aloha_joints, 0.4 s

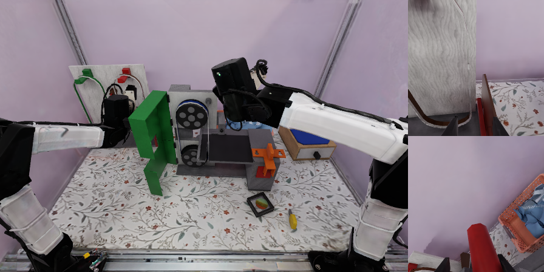R joints 59 105 106 -26 56 69, 377 -71 376, 98 -2 -21, -17 -65 -74, 45. L joints -19 97 60 21 -17 -5, 496 268 226, 97 -7 -23, -7 -100 1, 36. Camera -174 6 647, 77 1 -64, 0 -100 -1
[-0.340, 1.694, 1.050, 0.375, -0.294, -0.083, 0.38, 1.025, 1.834, 1.858, -0.454, 0.977, 1.210, 0.47]

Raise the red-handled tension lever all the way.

[-0.340, 1.694, 1.050, 0.375, -0.294, -0.083, 0.38, 1.038, 1.838, 1.885, -0.433, 0.984, 1.196, 0.47]
